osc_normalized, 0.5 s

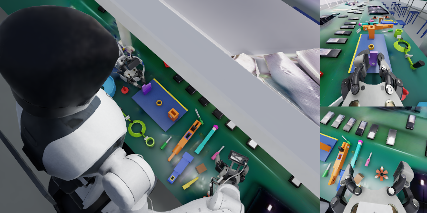R 350 -460 164, 75 28 -60, 34 -94 0, 120. L 342 111 89, -1 -98 -18, -100 1 0, 21. Camera 54 -318 1131, 24 25 -94, 71 -70 0

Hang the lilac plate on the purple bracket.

[0.000, 0.000, 0.000, 0.000, 0.000, 0.000, -1.00, 0.001, -0.001, -0.002, -0.010, -0.001, 0.016, 0.48]
